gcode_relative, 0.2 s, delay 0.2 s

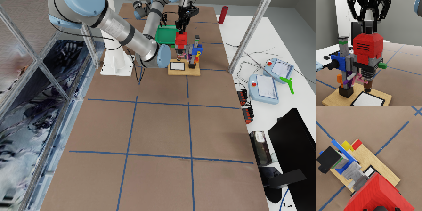R 518 11 346, 5 -6 -100, -68 -73 1, 40. L 376 229 266, 46 -82 -34, -88 -48 -1, 37. Camera 410 -1103 1005, -3 57 -82, 100 6 1

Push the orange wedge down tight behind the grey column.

T1 G91 G1 X-0.8 Y1.3 Z20.0 A0.0 B0.0 C0.0 S40.2
T2 G91 G1 X0.0 Y0.0 Z0.0 A0.0 B0.0 C0.0 S37.6
